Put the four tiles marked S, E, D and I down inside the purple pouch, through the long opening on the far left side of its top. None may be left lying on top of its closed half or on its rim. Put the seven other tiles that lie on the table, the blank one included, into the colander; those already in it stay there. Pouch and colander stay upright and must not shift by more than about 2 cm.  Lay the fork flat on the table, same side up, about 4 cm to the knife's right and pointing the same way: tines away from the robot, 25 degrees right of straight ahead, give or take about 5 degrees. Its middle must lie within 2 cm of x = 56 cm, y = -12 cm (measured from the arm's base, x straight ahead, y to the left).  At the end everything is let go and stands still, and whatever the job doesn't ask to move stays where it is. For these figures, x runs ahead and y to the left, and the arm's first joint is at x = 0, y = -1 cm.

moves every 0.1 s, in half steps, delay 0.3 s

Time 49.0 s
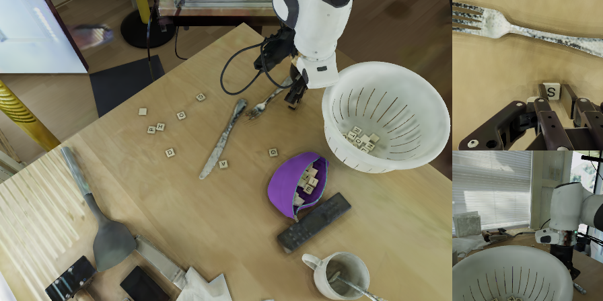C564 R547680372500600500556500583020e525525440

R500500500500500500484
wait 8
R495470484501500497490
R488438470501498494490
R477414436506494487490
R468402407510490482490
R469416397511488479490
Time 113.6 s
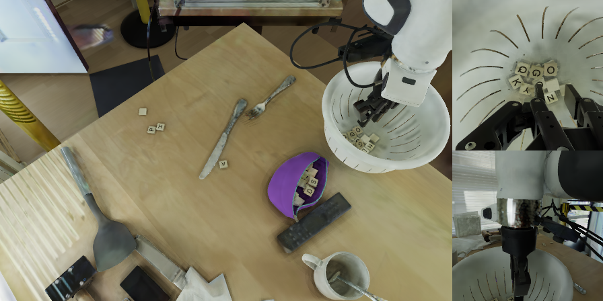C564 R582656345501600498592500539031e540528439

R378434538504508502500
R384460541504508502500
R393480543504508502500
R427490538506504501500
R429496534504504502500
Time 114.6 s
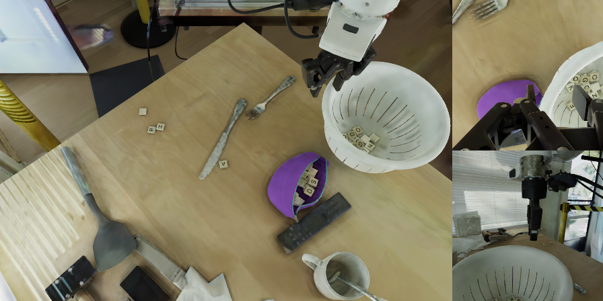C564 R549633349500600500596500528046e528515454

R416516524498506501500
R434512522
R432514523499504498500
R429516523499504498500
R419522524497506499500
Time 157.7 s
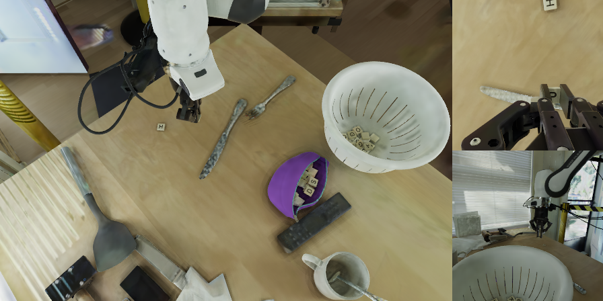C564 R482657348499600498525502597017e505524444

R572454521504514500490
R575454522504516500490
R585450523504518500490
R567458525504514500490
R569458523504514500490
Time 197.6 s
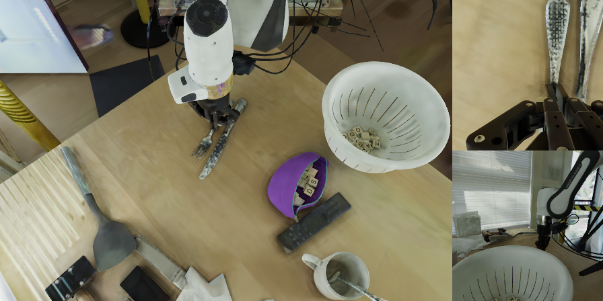C564 R493678354500600500590500456007e513531434

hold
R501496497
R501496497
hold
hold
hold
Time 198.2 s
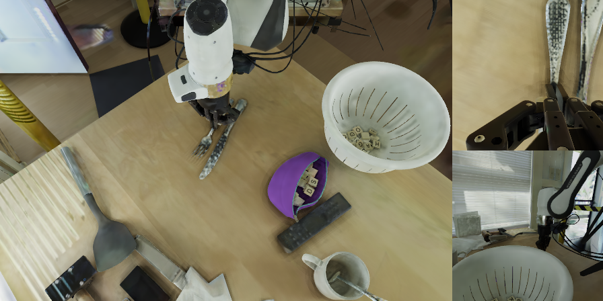C564 R493678355500600500590500456007e513531435

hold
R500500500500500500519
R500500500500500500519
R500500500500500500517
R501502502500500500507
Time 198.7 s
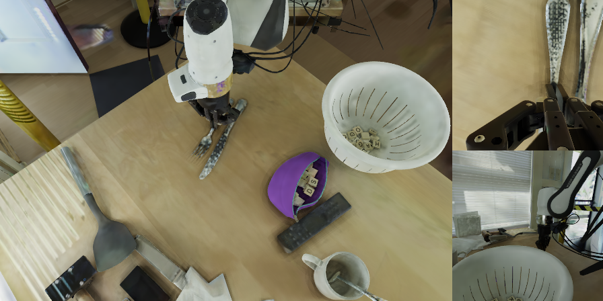C564 R493678355500600500590500456008e513530435

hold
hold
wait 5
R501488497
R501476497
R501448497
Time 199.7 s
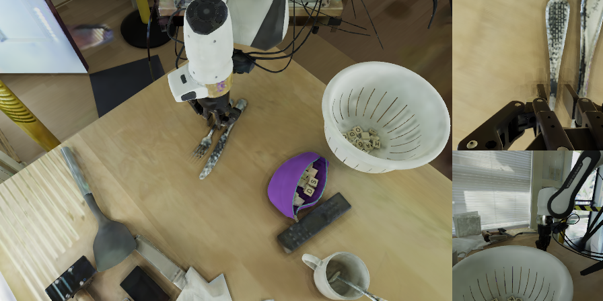C564 R493678355500600500590500456025e513530435

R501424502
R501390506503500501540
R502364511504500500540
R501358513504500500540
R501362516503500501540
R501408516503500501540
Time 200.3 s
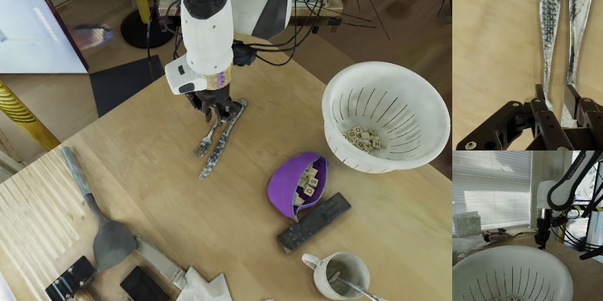C564 R493668353500600499590499456033e514526440

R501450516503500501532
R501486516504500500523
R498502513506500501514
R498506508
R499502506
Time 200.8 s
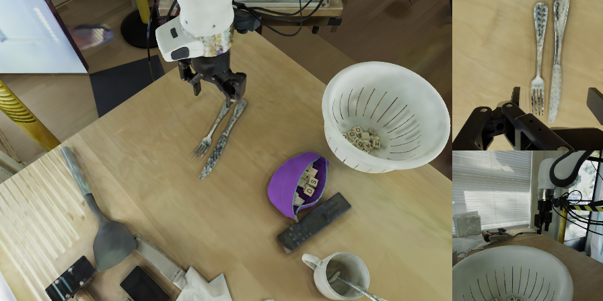C564 R493647353500600498590499456079e515517451

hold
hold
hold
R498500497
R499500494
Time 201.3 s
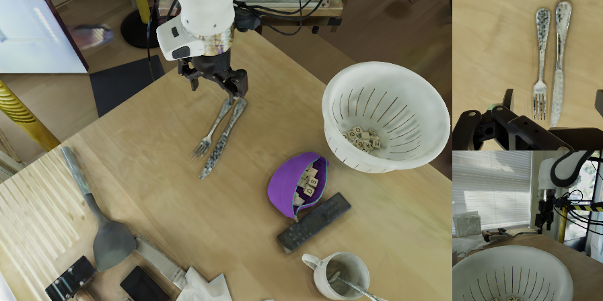C564 R493648355500600500590500456088e516517452

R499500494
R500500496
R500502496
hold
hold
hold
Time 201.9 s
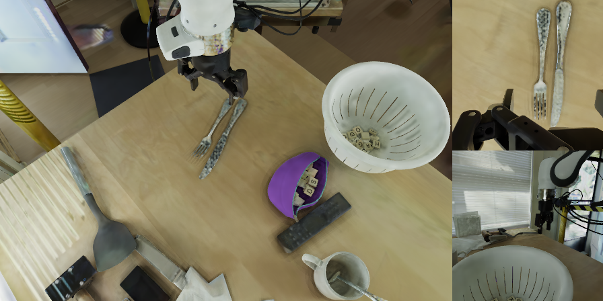C564 R493648355500600500590500456088e516517452

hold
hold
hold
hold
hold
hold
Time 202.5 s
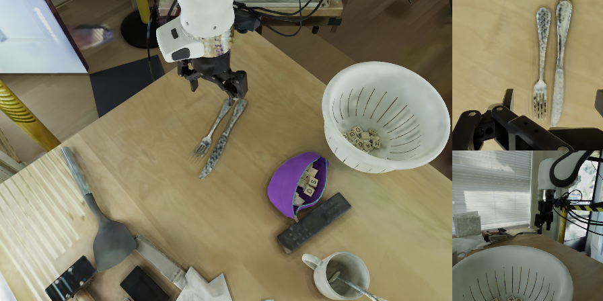C564 R493648355500600500590500456088e516517451

hold
hold
hold
hold
hold
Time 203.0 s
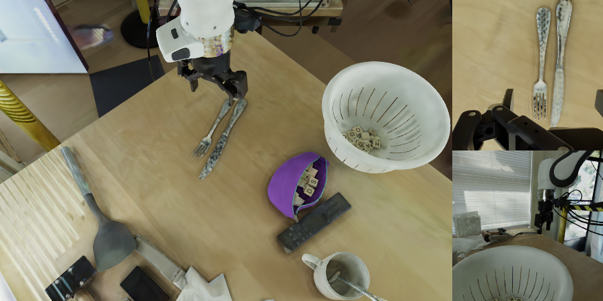C564 R493648355500600500590500456088e516517451

hold
hold
hold
hold
hold
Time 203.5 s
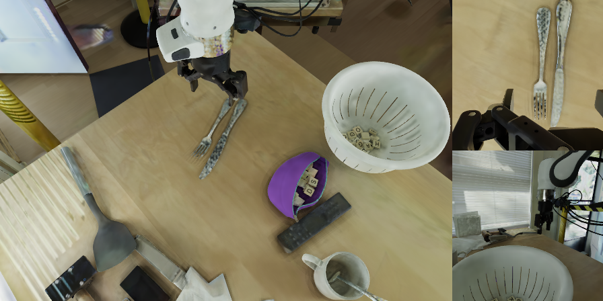C564 R493648355500600500590500456088e516517451

done
